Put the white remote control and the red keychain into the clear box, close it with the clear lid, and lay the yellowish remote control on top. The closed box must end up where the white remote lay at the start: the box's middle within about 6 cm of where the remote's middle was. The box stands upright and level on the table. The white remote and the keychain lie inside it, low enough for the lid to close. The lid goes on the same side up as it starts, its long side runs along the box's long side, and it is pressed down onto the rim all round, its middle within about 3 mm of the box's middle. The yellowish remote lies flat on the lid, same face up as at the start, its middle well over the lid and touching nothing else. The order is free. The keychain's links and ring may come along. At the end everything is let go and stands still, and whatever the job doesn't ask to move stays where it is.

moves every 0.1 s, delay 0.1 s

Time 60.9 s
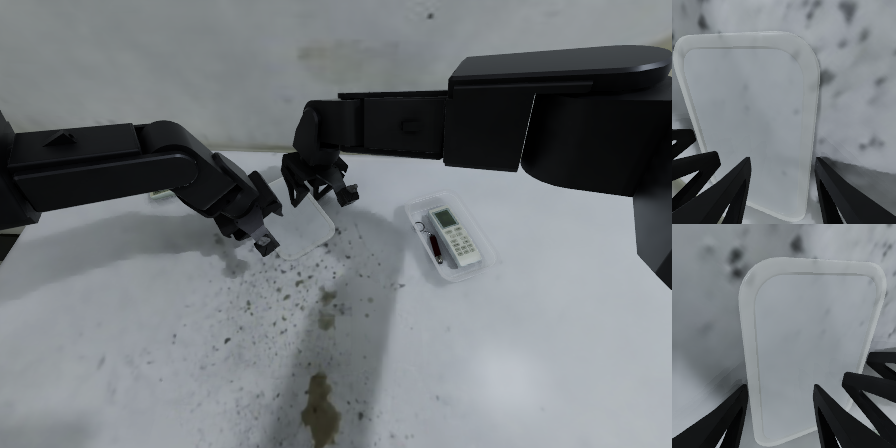C560 R485625333473594481423467446050e559545311 L469625322529594519422535448049e395543288

R501500501500500500492 L500499501500499501492
R501500500500500500495 L501499501500500499495
L501498501
L500498501
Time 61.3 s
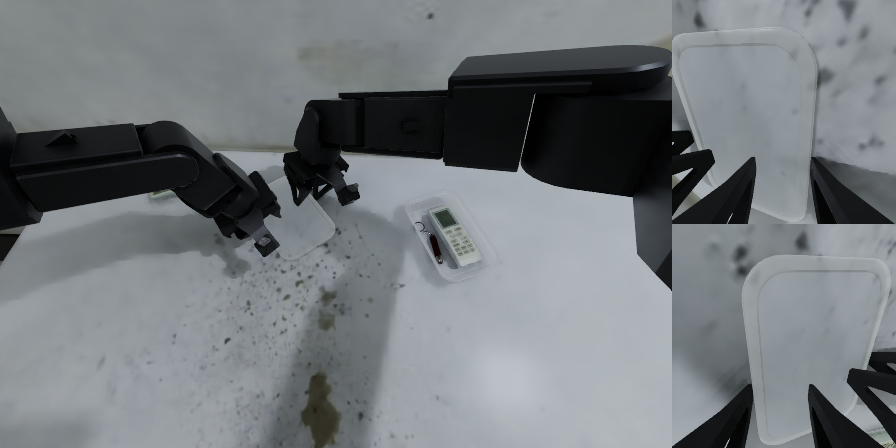C560 R485625334473594481422467446042e559545311 L468625322528594519422534448041e395544289

hold
R500499499500500500489 L500498500500499500489
R500499500500500500489 L500499500500499500489
R499499499500500501493 L502498500500500499493
R496498497 L503497501
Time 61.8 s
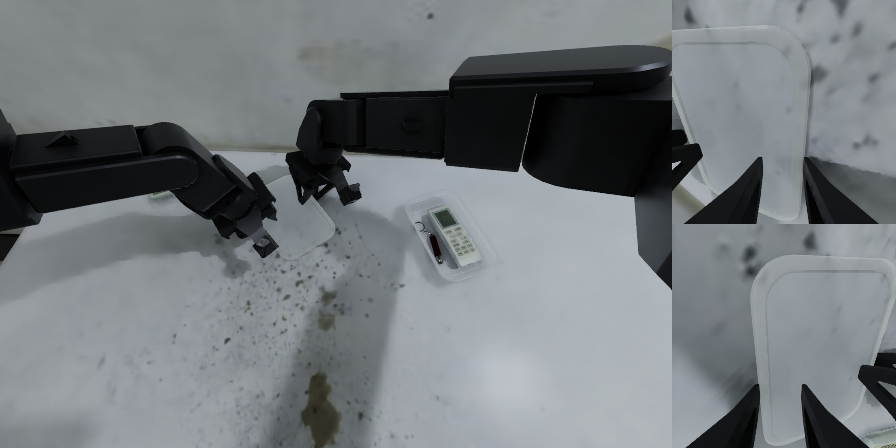C560 R486626334474595482422468447032e560545311 L467626322527594520422533447030e395544288

R497498497 L503497501
R497499496 L502498501
R497499496 L502498501
R497499496 L502498501
R497498496 L502497500
R497497496 L502496500
R498489496 L501489500
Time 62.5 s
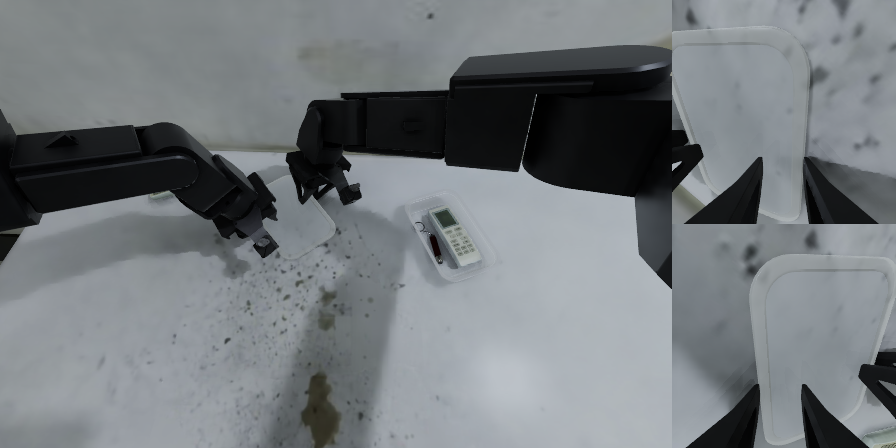C560 R486626335474595482421468447032e560544311 L468626322527594519422533447030e395544288

R498482497 L501483500
R498469499 L502470502
R499459503 L504459506
R511463503501501502500 L516464507504502499500
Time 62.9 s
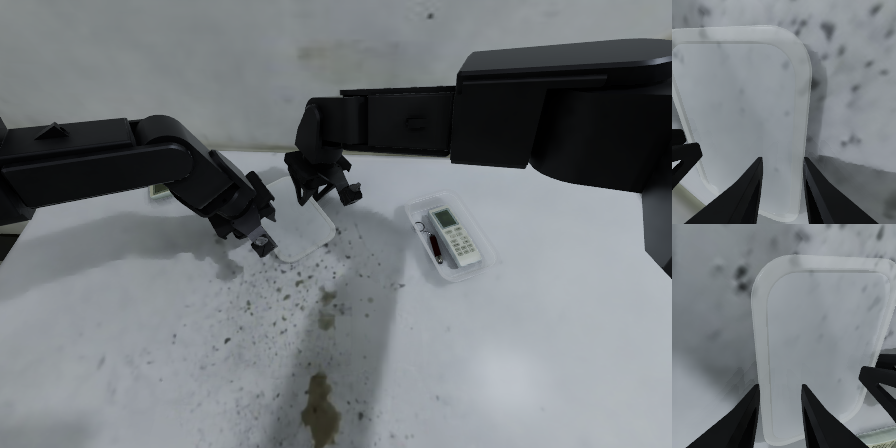C560 R486621332475595481421468447032e562543311 L468621319527595516422531445030e395542288

R523475498500502501500 L527476503503504499500
R532487492499503501500 L538488496501506499500
R535492492500503501500 L542492496502506499500
R536493493500503501500 L541493497502506499500
